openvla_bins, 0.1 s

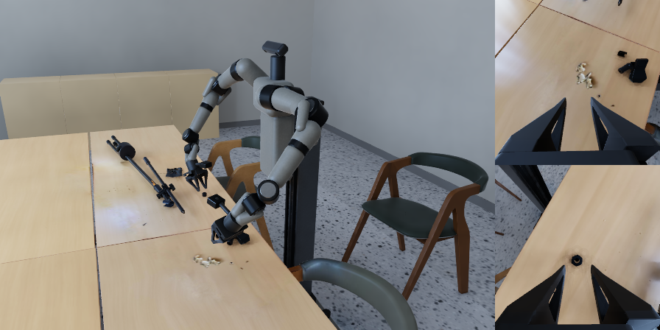R -213 105 2023, 36 93 -1, -66 25 -71, 42. L -91 233 1391, -48 58 66, 66 -25 70, 40. Base. Camera 832, 0 -94 -34

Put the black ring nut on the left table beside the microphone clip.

130 133 129 128 128 128 118 128 128 128 128 128 128 117 128 128 128
